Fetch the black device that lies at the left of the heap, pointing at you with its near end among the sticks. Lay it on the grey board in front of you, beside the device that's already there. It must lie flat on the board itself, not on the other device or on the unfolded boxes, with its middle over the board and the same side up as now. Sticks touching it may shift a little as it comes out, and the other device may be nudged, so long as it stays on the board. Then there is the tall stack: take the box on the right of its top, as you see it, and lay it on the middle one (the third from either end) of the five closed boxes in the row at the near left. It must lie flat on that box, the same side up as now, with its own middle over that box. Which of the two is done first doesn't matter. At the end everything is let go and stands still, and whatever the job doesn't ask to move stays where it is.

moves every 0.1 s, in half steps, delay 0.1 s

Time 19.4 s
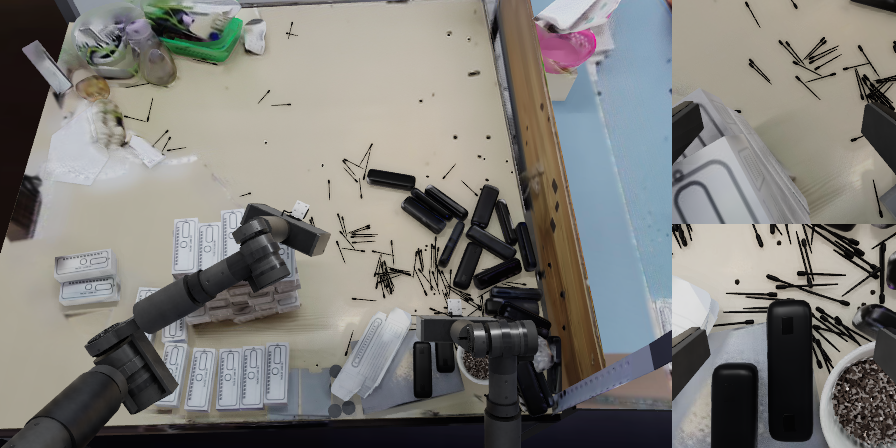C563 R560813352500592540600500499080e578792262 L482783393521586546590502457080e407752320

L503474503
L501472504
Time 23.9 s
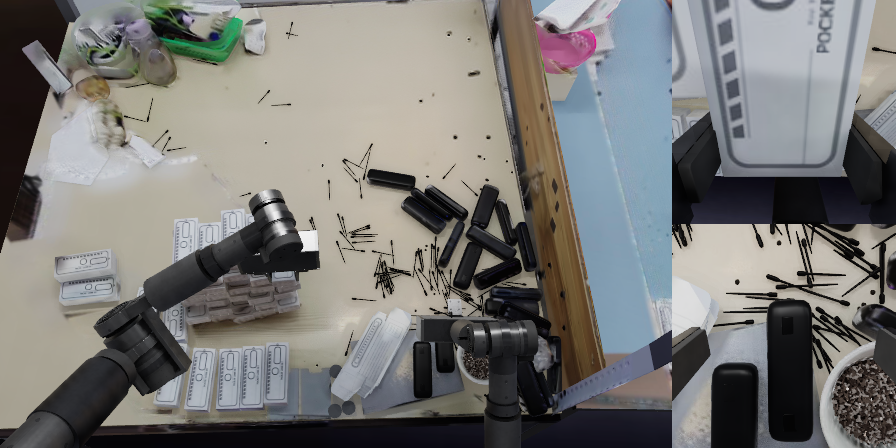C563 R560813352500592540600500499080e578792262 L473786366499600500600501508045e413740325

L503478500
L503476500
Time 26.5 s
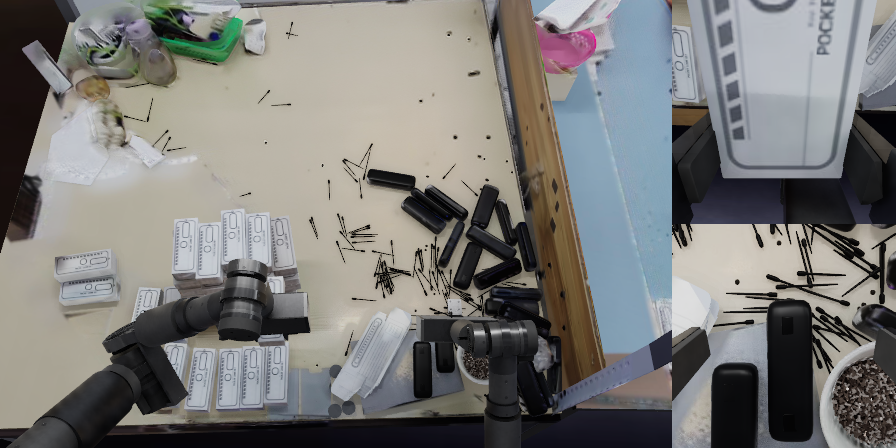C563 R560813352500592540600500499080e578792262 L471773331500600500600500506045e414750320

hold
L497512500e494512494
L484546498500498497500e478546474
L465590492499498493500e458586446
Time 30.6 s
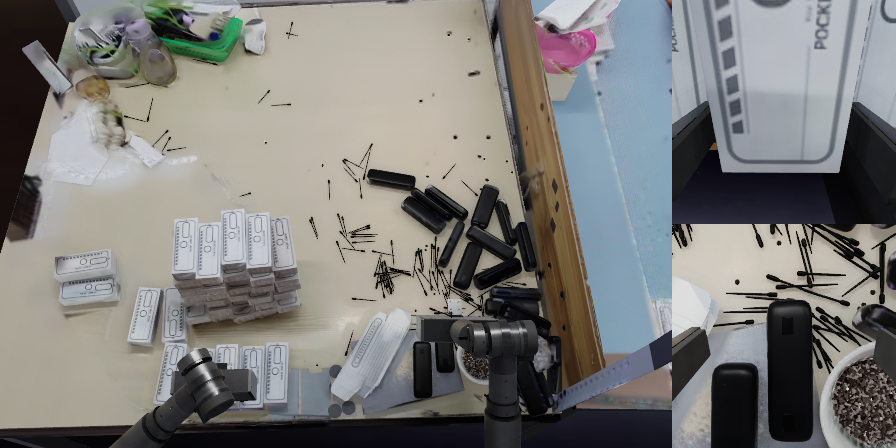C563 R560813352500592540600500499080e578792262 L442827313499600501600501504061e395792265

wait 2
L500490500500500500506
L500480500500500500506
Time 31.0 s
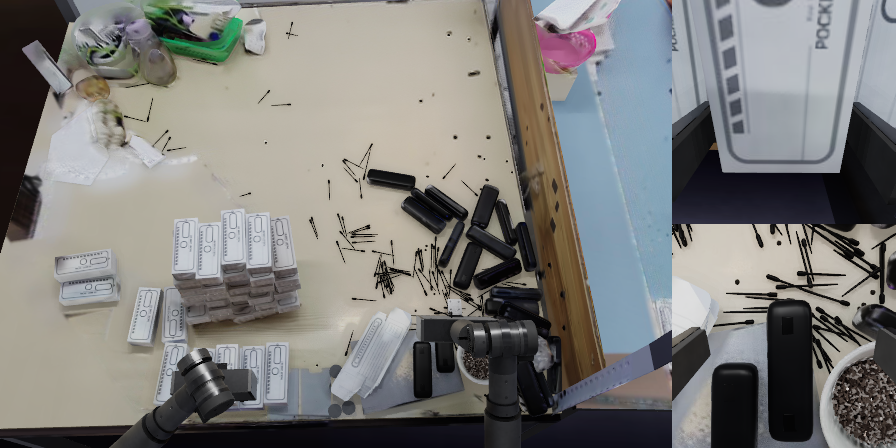C563 R560813352500592540600500499080e578792262 L442827313499600501600501504064e395792265

L501476501500500497509
L501474501500500497507
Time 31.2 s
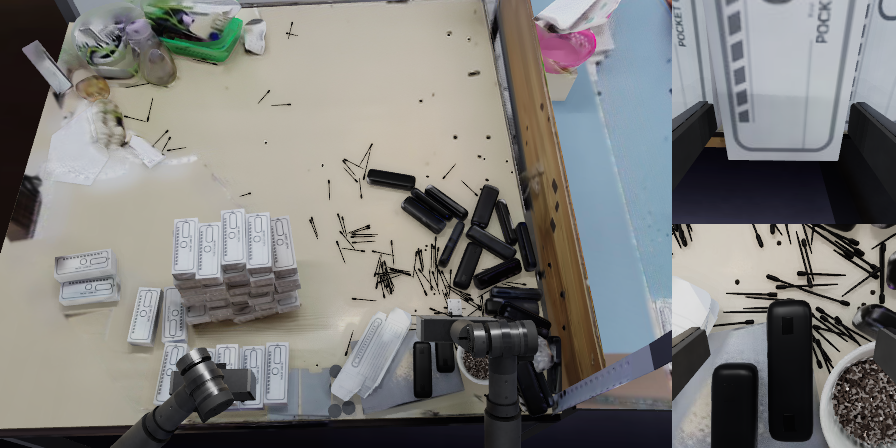C563 R560813352500592540600500499080e578792262 L442825313500600500600500504071e396792266

L501474501500500500509
L503474503500500500507
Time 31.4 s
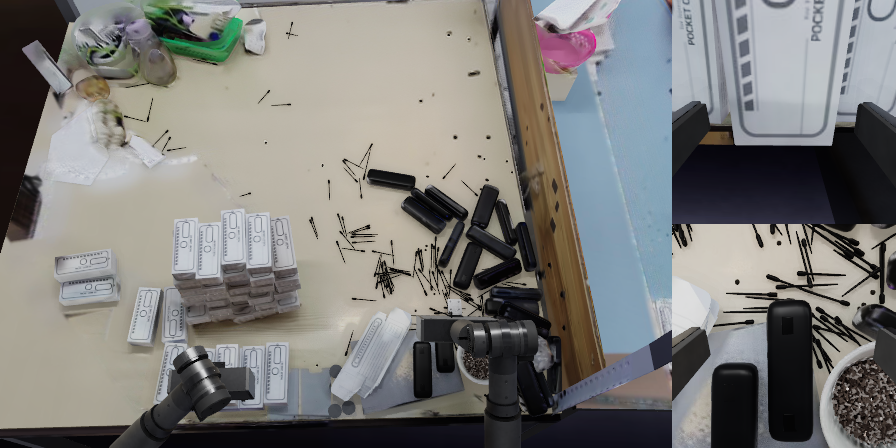C563 R560813352500592540600500499080e578792262 L441823313500600500600500504076e397792267

L503474503
L503474503
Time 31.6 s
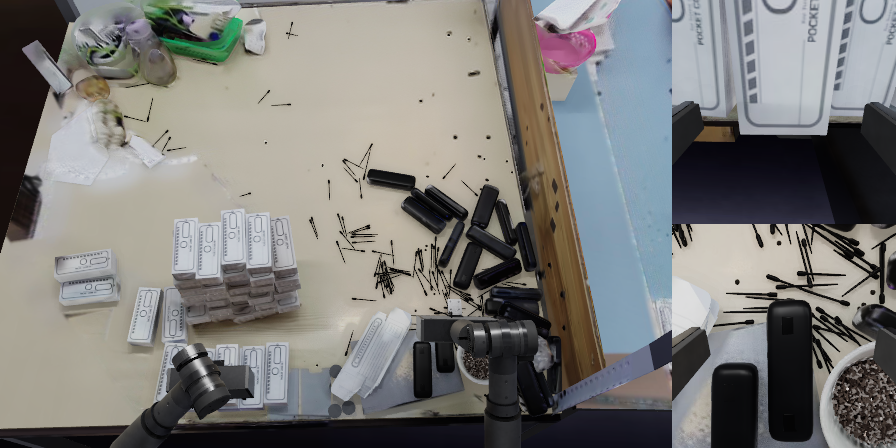C563 R560813352500592540600500499080e578792262 L441820313499600500600501504080e399791268

L504476504
L504476504
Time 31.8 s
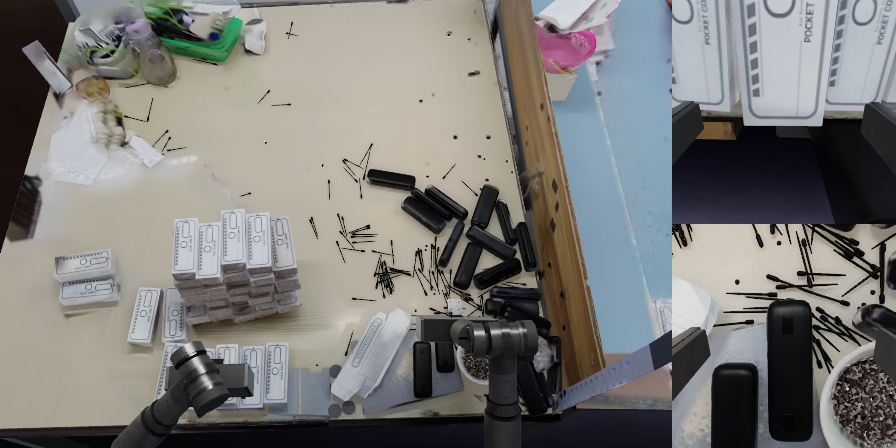C563 R560813352500592540600500499080e578792262 L442818313500600500600500504080e400791269

L504474504
L507474504
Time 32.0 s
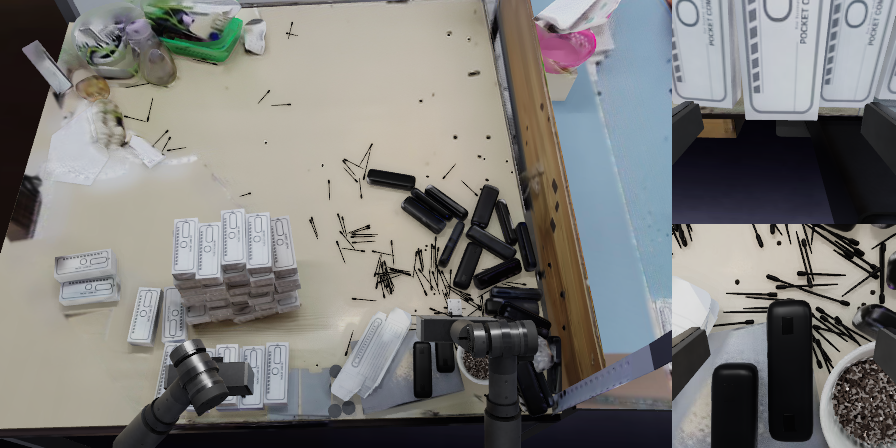C563 R560813352500592540600500499080e578792262 L442815313499600500600501504080e401791271

L507474504
L504476504
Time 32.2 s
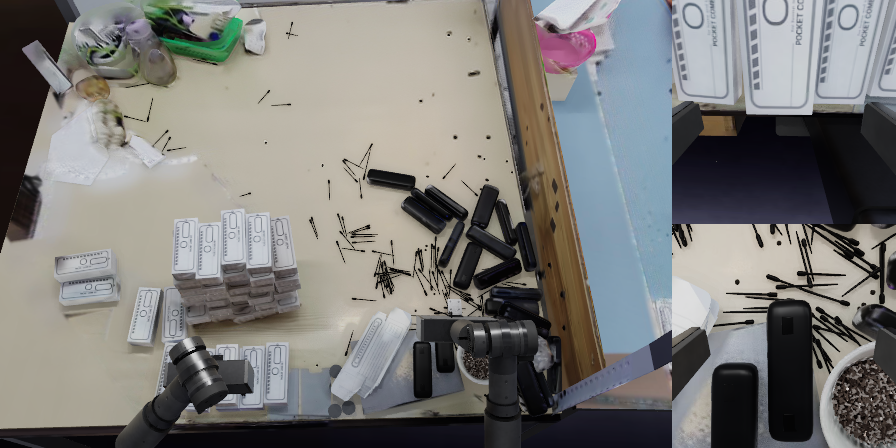C563 R560813352500592540600500499080e578792262 L442812314499600500600501504080e403790273

L503486503
L501494501e493496510
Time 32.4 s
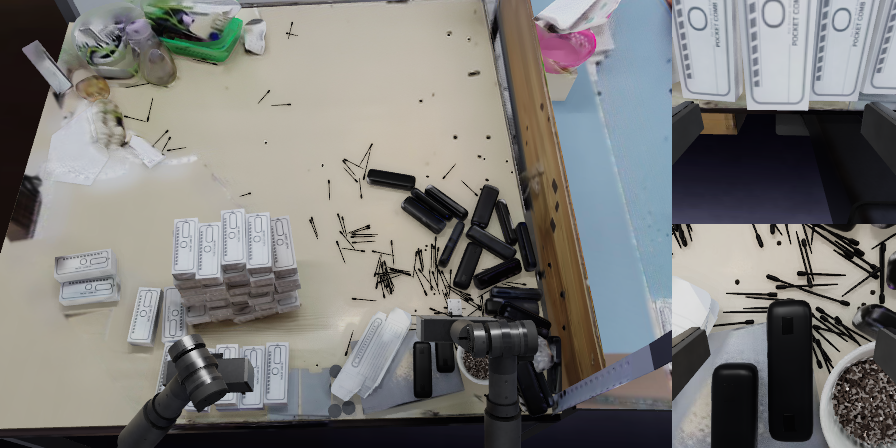C563 R560813352500592540600500499080e578792262 L443810314500600500600500504080e404789274

Le491498508
hold
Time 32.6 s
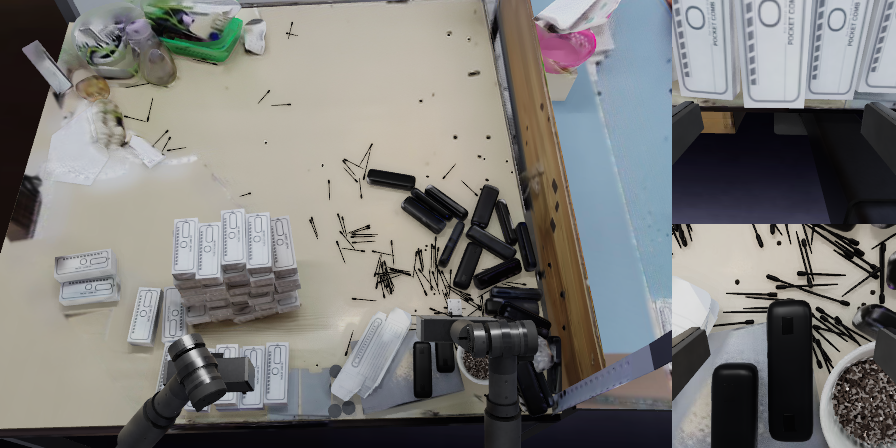C563 R560813352500592540600500499080e578792262 L443810314500600500600500505080e404789274

hold
hold
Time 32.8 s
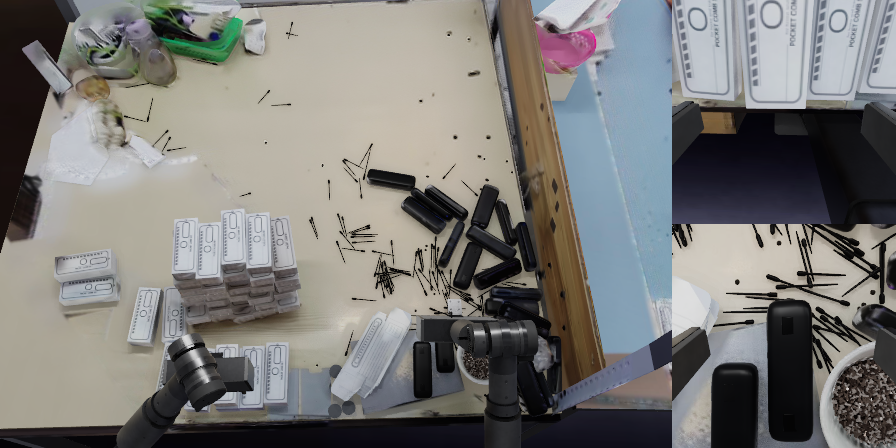C563 R560813352500592540600500499080e578792262 L443810314500600500600500505080e404789274

hold
hold
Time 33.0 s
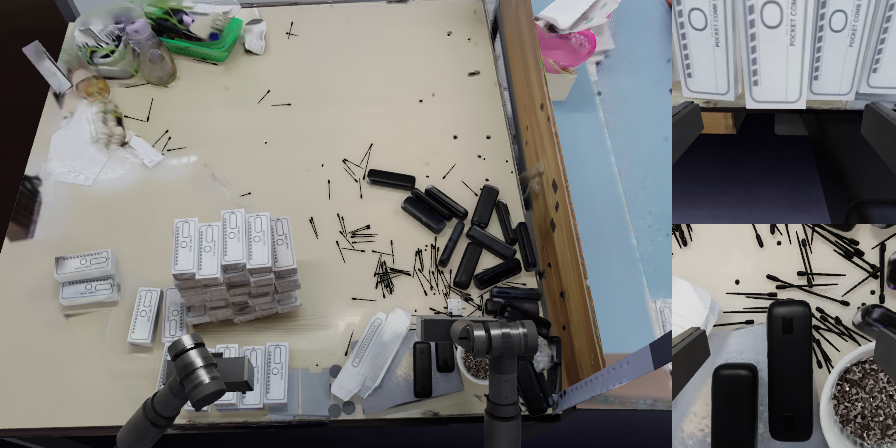C563 R560813352500592540600500499080e578792262 L443810314500600500600500505080e404789274

hold
hold
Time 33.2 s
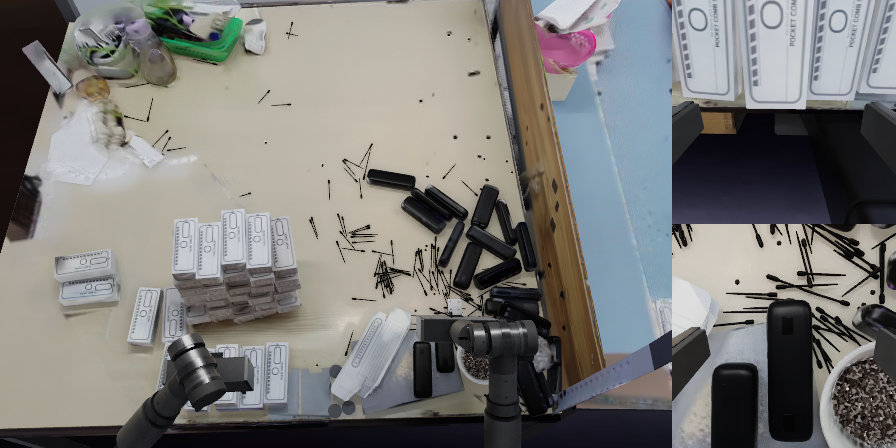C563 R560813352500592540600500499080e578792262 L443810314500600500600500505080e404789274

hold
hold
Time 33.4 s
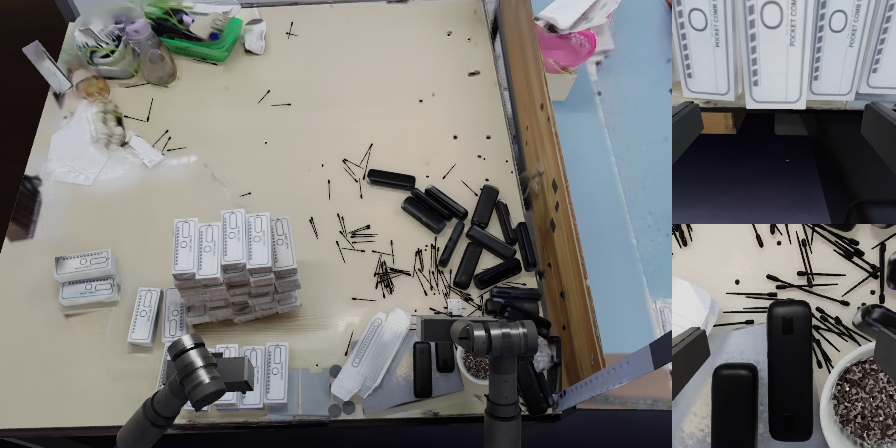C563 R560813352500592540600500499080e578792262 L443810314500600500600500505080e404789274

hold
hold
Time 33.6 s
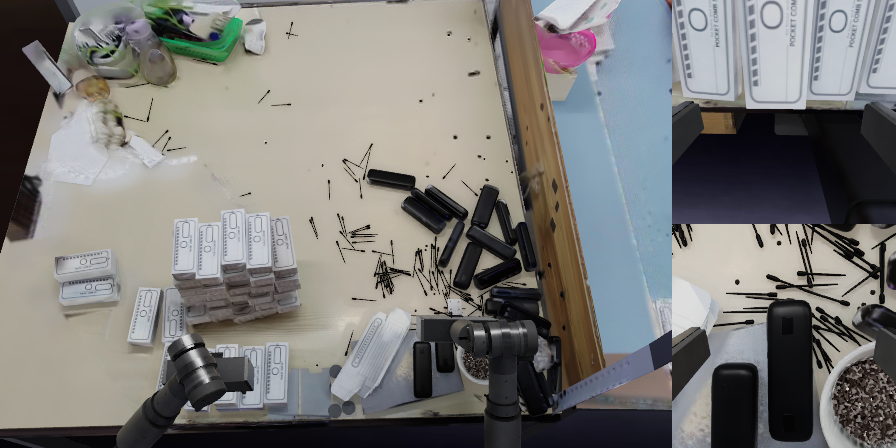C563 R560813352500592540600500499080e578792262 L443810314500600500600500505080e404789274

hold
hold
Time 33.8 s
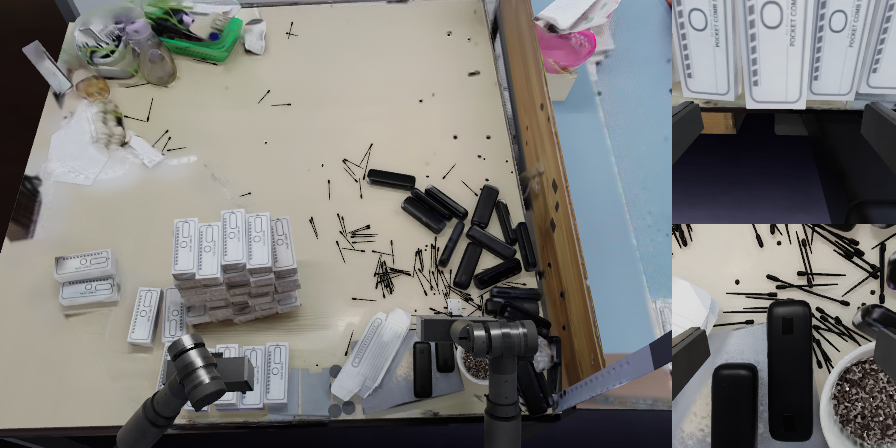C563 R560813352500592540600500499080e578792262 L443810314500600500600500505080e404789274

done
